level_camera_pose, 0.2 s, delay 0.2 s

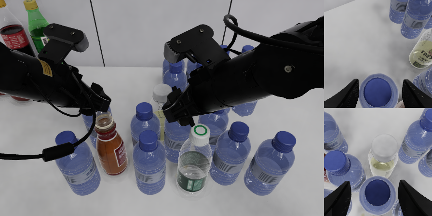R 35 272 294, -42 74 52, 78 0 63, 53. L -134 290 329, 32 75 58, 87 1 -48, 52. Camera 440, 0 70 72, 100 -1 0
R509568323458574552578500563053 L467573332532575558587501452052

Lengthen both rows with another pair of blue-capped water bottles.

R509571324458574552578500563053 L465575331530577556588501452053
